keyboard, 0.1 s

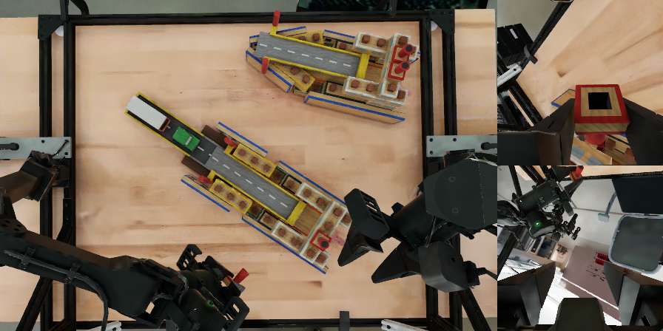R 149 465 -124, -57 50 -66, 82 39 -42, 59. L -29 713 -223, 58 79 -19, -62 59 52, 31. Camera 851, 0 100 2, 100 0 0

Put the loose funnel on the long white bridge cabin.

R> d1 f1 w1 L> d17 r17 w2 i1 e2 l5 x31
